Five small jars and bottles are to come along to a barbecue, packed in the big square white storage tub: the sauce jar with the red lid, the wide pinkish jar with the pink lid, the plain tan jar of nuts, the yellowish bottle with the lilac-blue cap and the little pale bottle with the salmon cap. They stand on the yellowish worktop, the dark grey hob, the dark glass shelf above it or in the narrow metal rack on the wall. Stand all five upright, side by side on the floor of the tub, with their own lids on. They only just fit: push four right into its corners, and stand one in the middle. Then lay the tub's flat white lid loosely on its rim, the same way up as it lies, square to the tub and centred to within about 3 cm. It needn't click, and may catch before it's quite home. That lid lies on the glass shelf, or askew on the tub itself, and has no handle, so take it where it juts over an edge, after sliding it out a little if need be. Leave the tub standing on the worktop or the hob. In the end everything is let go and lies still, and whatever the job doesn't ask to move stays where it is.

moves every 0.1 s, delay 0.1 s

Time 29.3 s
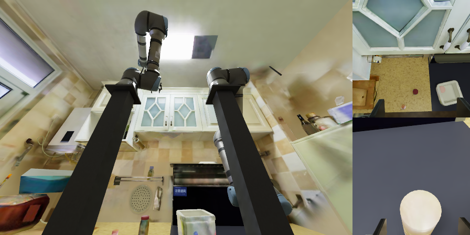C467 R623549461515571569598500479087 L440286461502588548600499499088

R504517516500500500494
R504516515500500500494
R504515515
R503511511
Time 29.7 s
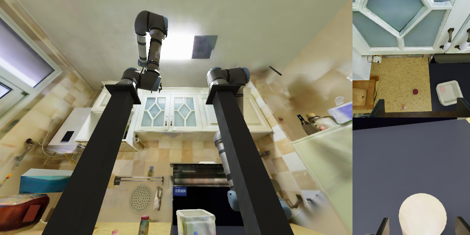C467 R623554465515571569598500479081 L440286461502588548600499499088

R502508508
R502504504500500500460
R501502502500500500460
R501501501500500500460
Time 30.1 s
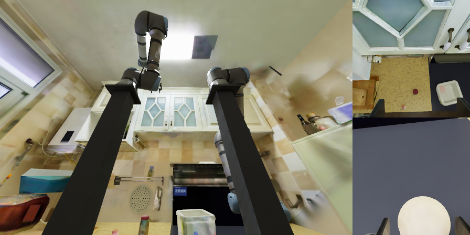C467 R624556467515571569598500479081 L440286461502588548600499499088

hold
R501501501500500500460
R501501501500500500460
R501501500500500500460
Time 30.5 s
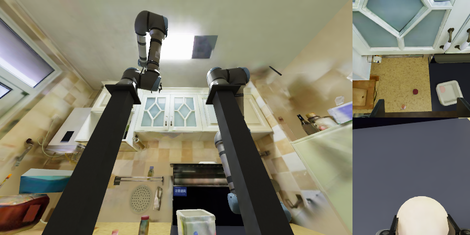C467 R624556467515571569598500479058 L440286461502588548600499499088

R501501500500500500460
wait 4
R501491500
R501482500
R500477500
R499473503
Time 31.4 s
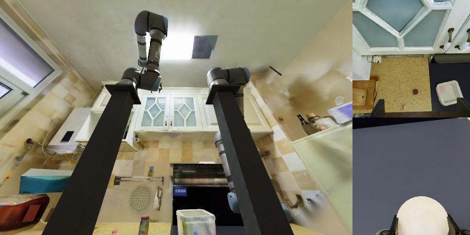C467 R624555467515571569598500479058 L440286461502588548600499499088

R496474503
R493476504
R478464507
R463451510
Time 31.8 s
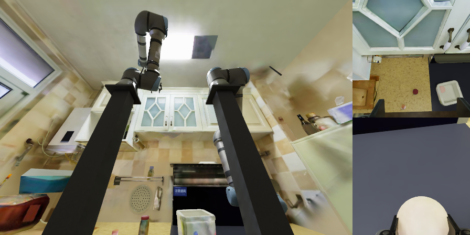C467 R623549467515571569598500479058 L440286461502588548600499499088

R450438513
R441430515
R453443512
R451441512
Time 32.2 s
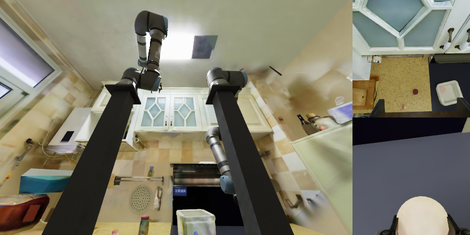C467 R612536469515571569598500479058 L440286461502588548600499499088

R449439513
R443433514
R454446512
R451443512
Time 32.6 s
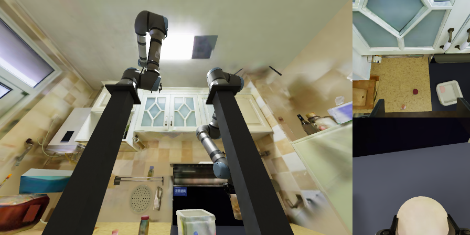C467 R600522472515571569598500479058 L440286461502588548600499499088

R449440512
R443434513
R454447511
R451443511
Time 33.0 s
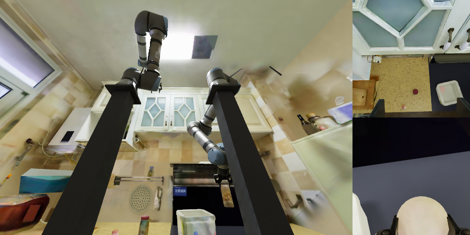C467 R588508475515571569598500479058 L440286461502588548600499499088

R448441512
R459453509
R470466507
R482479504
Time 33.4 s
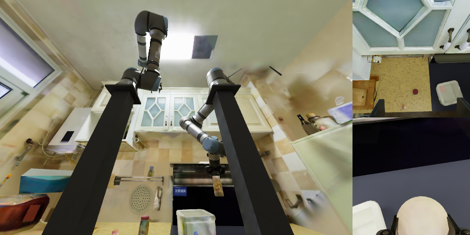C467 R577495477515571569598500479058 L440286461502588548600499499088

R491489503
R496494502
R498497502
R499499501
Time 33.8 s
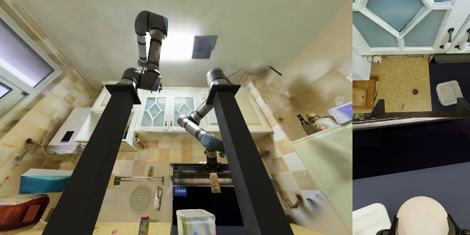C467 R574491478515571569598500479058 L440286461502588548600499499088

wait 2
R498501502
R493506504499502501490
R486513506498505501490
R478521510497507502490
R469528513496510502490
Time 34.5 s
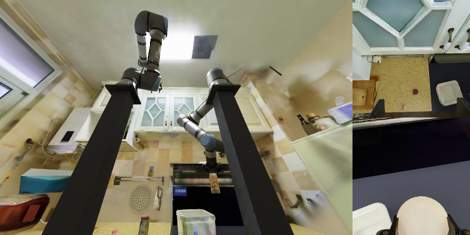C467 R572493478516571568597500478058 L440286461502588548600499499088

R461533515496512502490
R453536516496514501490
R447537516497516501490
R442535515498517500490
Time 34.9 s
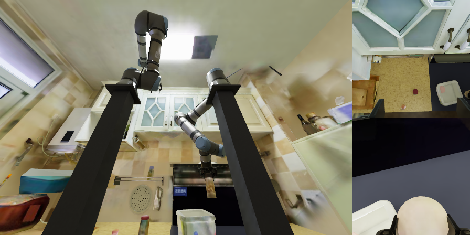C467 R564500481521574564595500469058 L440286461502588548600499499088

R439531514500517499490
R438526512502516499490
R440521510503515498490
R443515508504513498490
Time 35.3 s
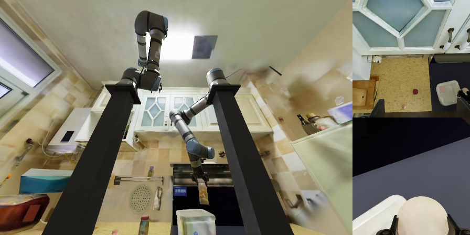C467 R550509484530575559590499456058 L440286461502588548600499499088

R448511506504511498490
R456506505504509498490
R467503503504506499490
R478501503503504499490
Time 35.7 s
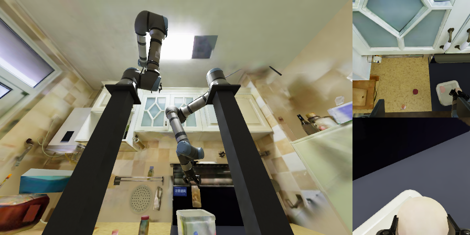C467 R538512485537572558585499447058 L440286461502588548600499499088

R487500502
R492500502
R495500502
R497499501
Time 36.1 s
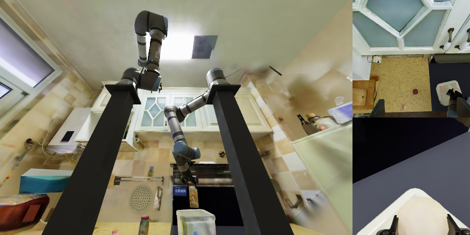C467 R534512486539571559583500445058 L440286461502588548600499499088

R498499501
R498499501
R498499501
R498499501
R499499501
R499499501
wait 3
R500505503
R502511505
R503516507
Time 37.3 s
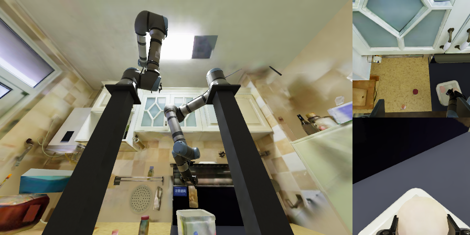C467 R533512486539571559583500445058 L440286461502588548600499499088

R506521507
R506519506
R506520506
R507520507
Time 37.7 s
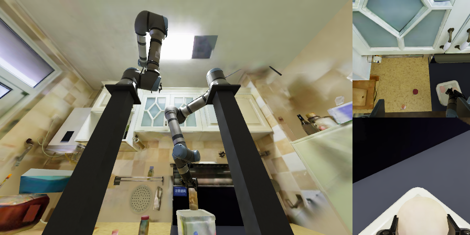C467 R534516488539571559583500445058 L440286461502588548600499499088

R507522507
R507523508
R506520506
R506520506
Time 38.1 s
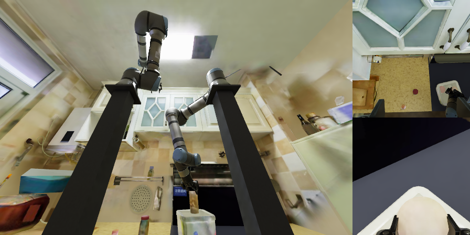C467 R535521490539571559583500445058 L440286461502588548600499499088

R507521506
R507522507
R507523507
R507520506
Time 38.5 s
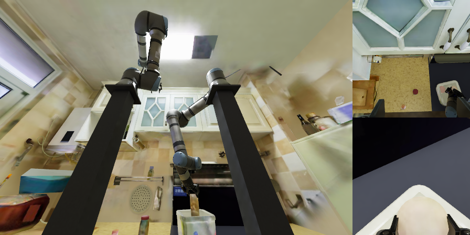C467 R536526491539571559583500445058 L440286461502588548600499499088

R507520506
R507521506
R507522507
R507523507
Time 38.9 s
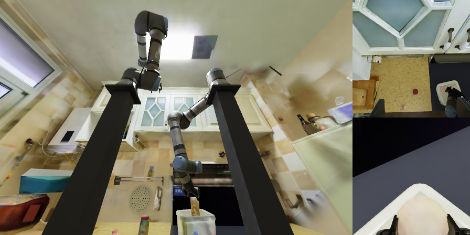C467 R537530493539571559583500445058 L440286461502588548600499499088

R506520506
R506520506
R506521506
R507522506
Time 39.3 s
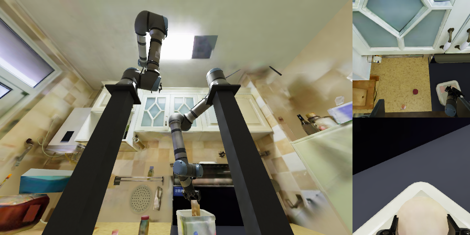C467 R538535495539570559583500445058 L440286461502588548600499499088

R507523507
R507520506
R507521506
R507521506
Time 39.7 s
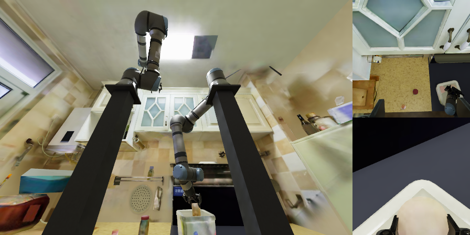C467 R539540497539570559583500445058 L440286461502588548600499499088

R506519505
R507520505
R507521505
R507520505
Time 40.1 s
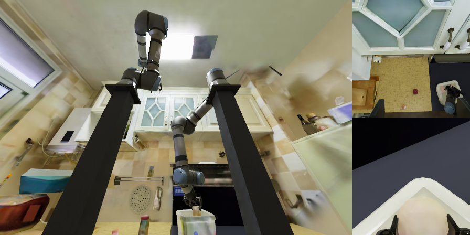C467 R540544498539570559583500445058 L440286461502588548600499499088

R507521505
R507521506
R507520505
R506518504
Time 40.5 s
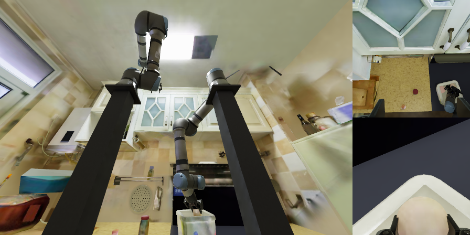C467 R541549500539570559583500445058 L440286461502588548600499499088

R506516503
R505514503
R505514503
R504510502
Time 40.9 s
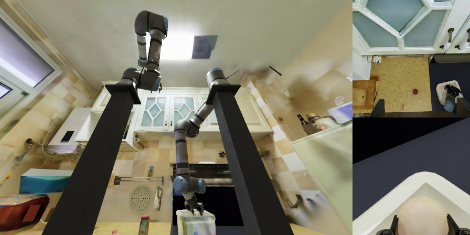C467 R542552501539570559583500445058 L440286461502588548600499499088

R504508501
R503505500499500500514
R503504499499500500507
R503503499499500500507
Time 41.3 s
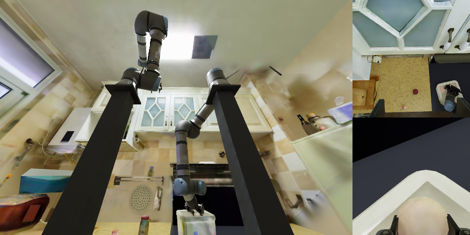C467 R542554502539571559583500445058 L440286461502588548600499499088

R503502498500500500507
R502502498
R502502498
R502501499
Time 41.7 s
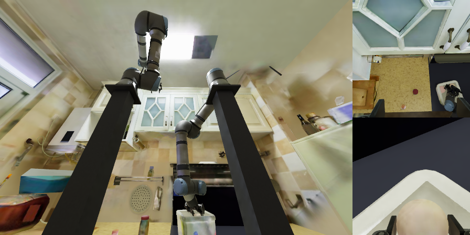C467 R543554502539571559583500445065 L440286461502588548600499499088

R502501499
R501501499
R501501499
R501502499
R501502499
R500497496
R499492493
R497487491
R494482491
R494480491
R494480491
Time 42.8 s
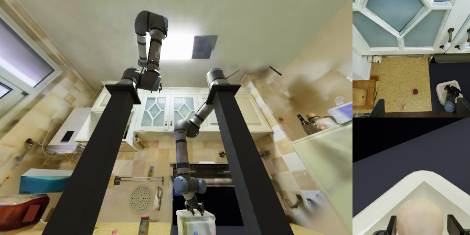C467 R542552500539571559583500445065 L440286461502588548600499499088

R495474493
R497468495
R498463497
R499459498
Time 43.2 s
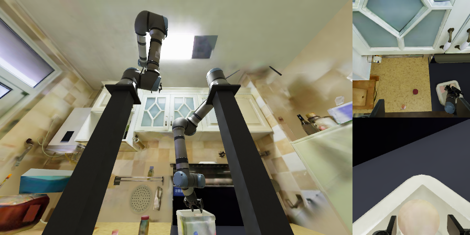C467 R541546499539571559583500445065 L440286461502588548600499499088

R499445499500500500522
R500433499500500500522
R500444499500500500522
R500459499500500500522
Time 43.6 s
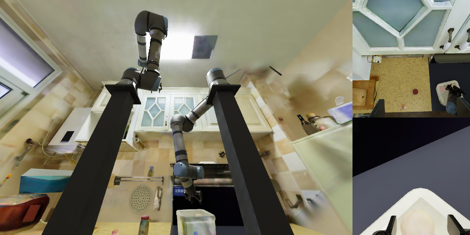C467 R541534498539571559583500445072 L440286461502588548600499499088

R500476500500500500508
R500488500
R500494500
R500497500
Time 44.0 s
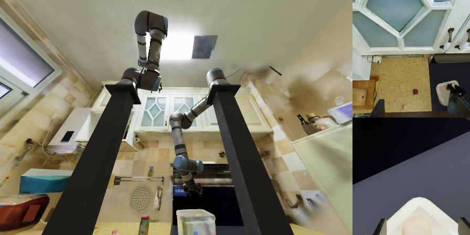C467 R541526498539571559583500445087 L440286461502588548600499499088

hold
hold
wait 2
R508479507501503507500
R515457515503506514500
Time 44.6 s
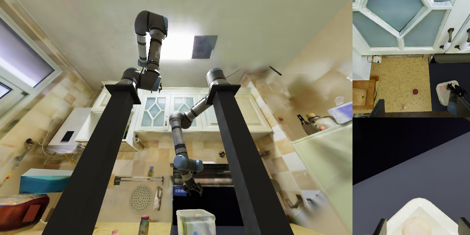C467 R541525498539571559583500445087 L440286461502588548600499499088

R523436521504509521500
R528422526505511526500
R523437521505509521500
R524433522505509522500
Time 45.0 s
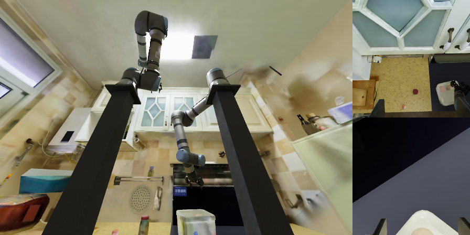C467 R545512503532574559578514440087 L440286461502588548600499499088

R525430523505510523500
R527423526506511525500
R530416528506512527500
R524434522505509521500
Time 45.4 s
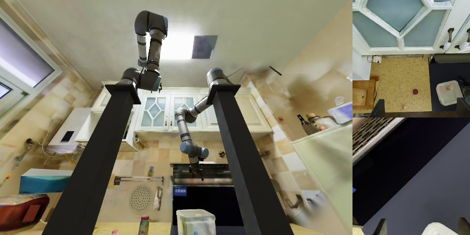C467 R551496508522577560569531434087 L440286461502588548600499499088

R525432522505509522500
R525429523505510523500
R528422526506511525500
R530415528506512527500
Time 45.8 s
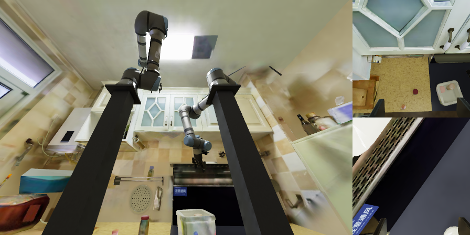C467 R557478514512578562556546431087 L440286461502588548600499499088

R524434522505509521500
R517454515503506515500
R510474508502504509500
R505487504501502504500
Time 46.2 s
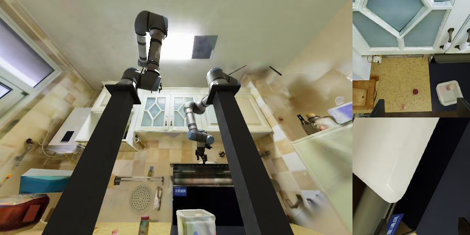C467 R562462520503577564541558429087 L440286461502588548600499499088

R503494502
R501497501
hold
hold
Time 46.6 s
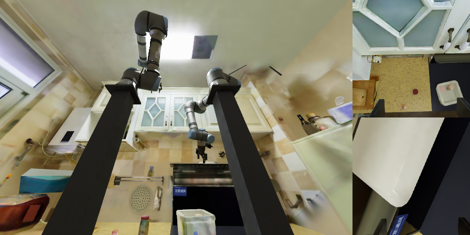C467 R563459520502576565538559429087 L440286461502588548600499499088

hold
R513497508503505506500
R542489525509516517500
R573479539516526528500
R583477541518528531500
R568482531515522524500
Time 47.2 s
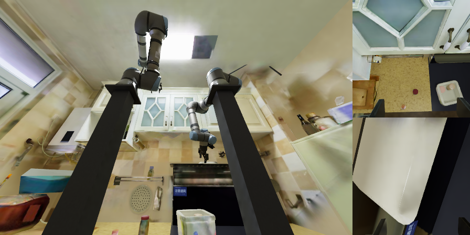C467 R571457526501572569523567430087 L440286461502588548600499499088

R547488519510514516500
R526494509505507509500
R513498504502503504500
R506500501
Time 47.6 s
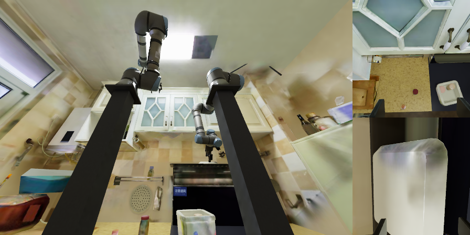C467 R584453532500565576502576435087 L440286461502588548600499499088

R503501500
R501501500
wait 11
L499503503
L497514513498499498500
L494530526496498496500
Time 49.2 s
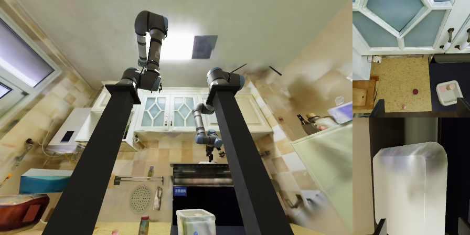C467 R585453532500565576500576435087 L440286461502588548600499499088

L491552542493497493500
L487576556491495490500
L484600565488494488500
L482624567486492485500
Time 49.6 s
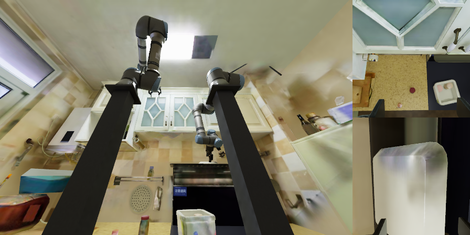C467 R585453532500565576500576435087 L438296470505590544600494502088

L486602551488493488500
L486619546487492486500
L487635538486491484500
L490610527488492487500
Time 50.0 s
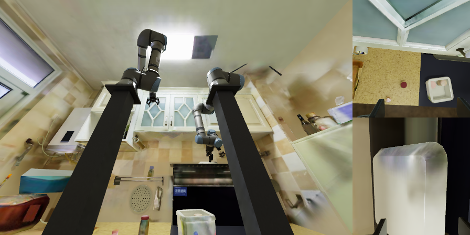C467 R585453532500565576500576435087 L435324484513593534598483509088

L492629519486491485500
L496643507485489483500
L498616502488491486500
L503630490486489484500
